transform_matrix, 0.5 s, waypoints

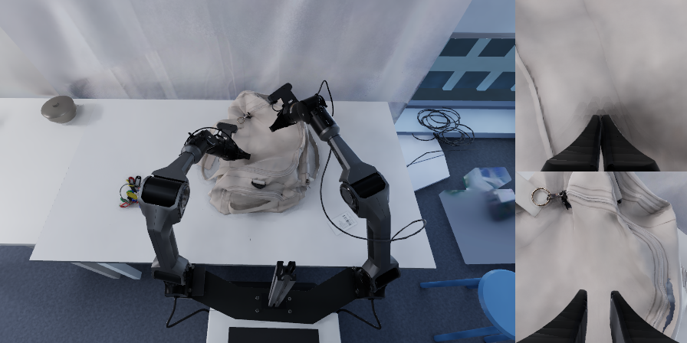R 501 -30 213, 54 27 -80, 62 -77 16, 16. L 419 125 97, 35 -44 -83, -44 -86 28, 0. Camera -148 43 945, 51 1 -86, 1 -100 -1
right matrix: 0.566 0.621 0.543 0.501 0.582 -0.767 0.270 -0.030 0.584 0.163 -0.795 0.213; gripper: 0.016
left matrix: 0.831 -0.437 0.345 0.419 -0.266 -0.856 -0.443 0.125 0.489 0.276 -0.827 0.097; gripper: 0.000

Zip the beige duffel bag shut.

right matrix: 0.594 0.576 0.562 0.503 0.520 -0.808 0.278 -0.047 0.614 0.127 -0.779 0.244
left matrix: 0.846 -0.439 0.301 0.410 -0.288 -0.853 -0.435 0.125 0.448 0.281 -0.849 0.082
